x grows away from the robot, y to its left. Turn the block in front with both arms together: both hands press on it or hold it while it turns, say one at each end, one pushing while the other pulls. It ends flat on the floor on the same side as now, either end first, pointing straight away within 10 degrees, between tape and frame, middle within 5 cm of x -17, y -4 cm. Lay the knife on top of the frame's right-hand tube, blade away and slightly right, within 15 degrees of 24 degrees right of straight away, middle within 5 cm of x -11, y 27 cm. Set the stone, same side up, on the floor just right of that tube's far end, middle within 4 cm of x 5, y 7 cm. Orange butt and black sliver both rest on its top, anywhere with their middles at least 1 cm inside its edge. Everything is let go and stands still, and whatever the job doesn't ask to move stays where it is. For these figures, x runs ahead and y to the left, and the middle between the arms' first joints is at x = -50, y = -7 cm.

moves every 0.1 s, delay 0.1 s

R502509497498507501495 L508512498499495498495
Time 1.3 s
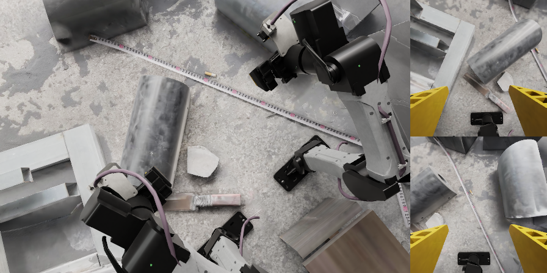C583 R536671319466587535573501568094 L457674242469589534573499568094

R504518495496513502495 L517525495498490496495
R504515495497514503495 L517523495499489497495
R505510494498515504495 L518521493499485498495
R505509494499517504495 L518523492499483498495
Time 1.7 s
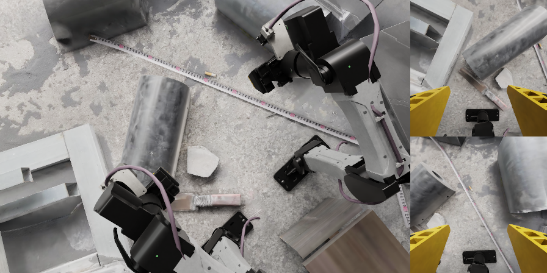C583 R537679317469589532580506559086 L463682242473592529569497573086

R505511494498517504495 L520527491499482496495
R506512495498518504495 L519529491499480496495
R506513496498519504495 L520530492499479497495
R506512495498519504495 L519529492499479497495
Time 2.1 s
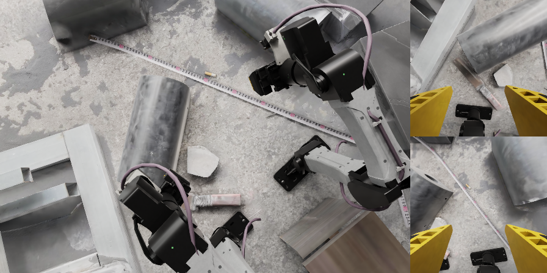C583 R538685315473591532589511545079 L472694239475594522558496582079

R505513495498519504495 L519529491499478497495
R505513495498519504495 L519529491499478497495
R506512496499519504495 L518528492499479497495
R506512496499519504495 L518529492499478497495
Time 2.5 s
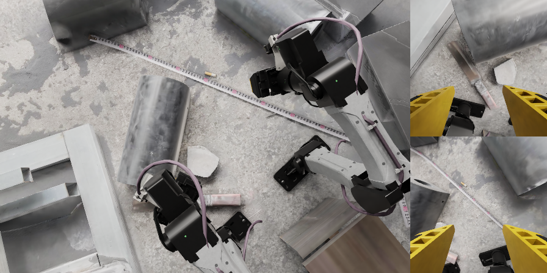C583 R540692312477592531595515528072 L480704237479597514543497590072

R506513496499519504495 L519531493499478498495
R505513497498519503495 L518530493499478498495
R505513497498519503495 L518530493499478498495
R505514497499519504495 L518531493500477497495
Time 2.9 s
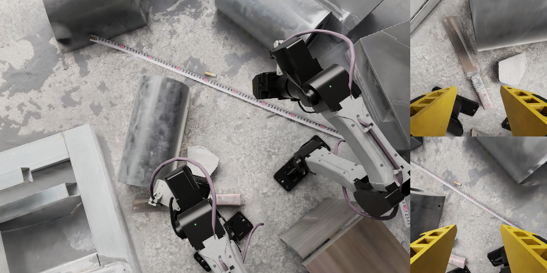C583 R541698310481593530598517511065 L487715235482598506527499596065

R505513497499519504495 L519530493500478497495
R506514496498520504495 L520530493500478497495
R506517496498522504495 L521531494499478497495
R505513497499518503495 L516524495500481498500
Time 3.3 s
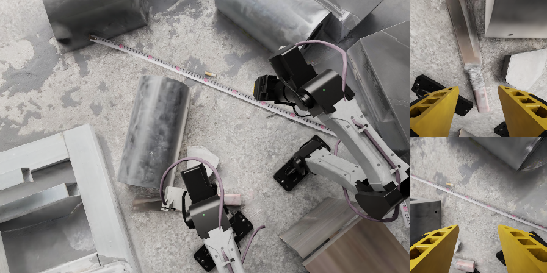C583 R543705308484595527598519491058 L495726232486599500511502599058

R505514496499520503495 L508513497501486499500
R505517497498522504495 L503505500502491500500
R507522495497525504495 L501502502502495500500
R507523495496526504495 L501502501501497500500
